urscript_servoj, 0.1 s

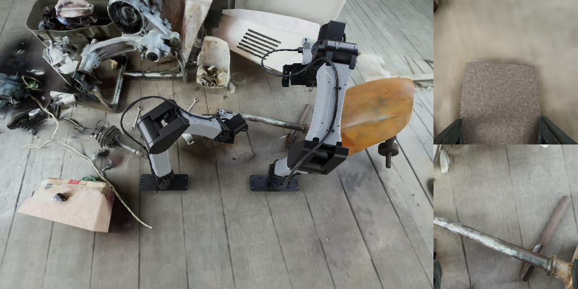R joints -12 78 99 -83 -7 -10, 284 -271 315, 48 2 -88, 0 -100 -2, 98. L joints -59 100 48 -22 -24 -46, 231 -16 16, 48 -2 -88, -13 -99 -5, 58. Camera -224 5 879, 42 1 -91, 1 -100 0
servoj([-0.2160, 1.3613, 1.7195, -1.4447, -0.1191, -0.1792]) # right
rq_move(0) # right
servoj([-1.0253, 1.7418, 0.8460, -0.3801, -0.4164, -0.8096]) # left
rq_move(104) # left

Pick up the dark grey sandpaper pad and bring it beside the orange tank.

servoj([-1.0109, 1.7384, 0.8352, -0.3237, -0.3842, -0.7947]) # left
rq_move(117) # left
